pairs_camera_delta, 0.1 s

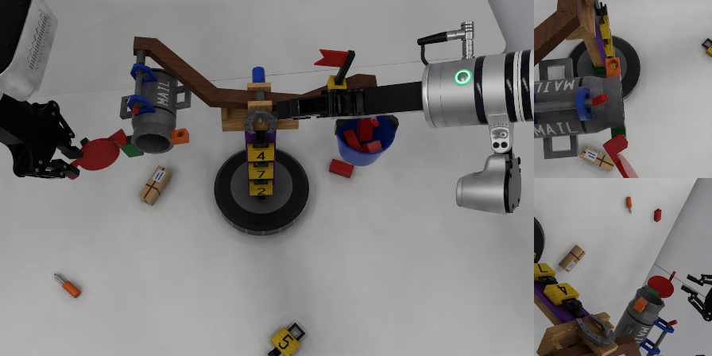R 32 -71 532, -84 2 54, -53 9 -84, 27. L -234 -21 605, 29 41 86, -5 91 -42, 17. Camera 799, 0 -46 -89

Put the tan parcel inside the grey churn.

R: position x=+0 y=+0 z=+0 rotation rx=+0.0 ry=+0.0 rz=+0.0 grip=-1 | L: position x=-1 y=-2 z=-4 rotation rx=+0.0 ry=+0.1 rz=+0.0 grip=+1
